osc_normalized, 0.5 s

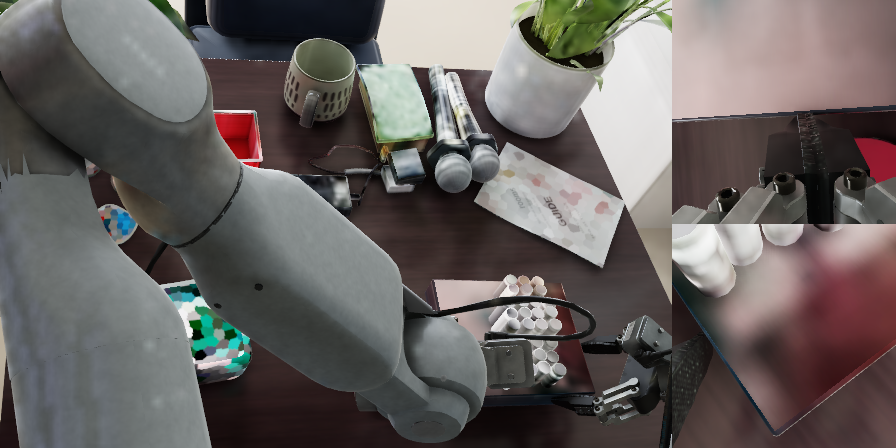R 344 -273 56, 38 51 -77, 79 -61 -1, 85. L 378 -111 68, 47 -36 -81, -87 0 -50, 0. Camera 4 217 853, 56 -23 -79, -13 -97 19

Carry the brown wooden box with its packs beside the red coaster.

[-0.010, -0.060, -0.155, -0.001, -0.005, -0.002, -0.49, -0.015, -0.069, -0.165, 0.004, -0.004, -0.002, 1.00]
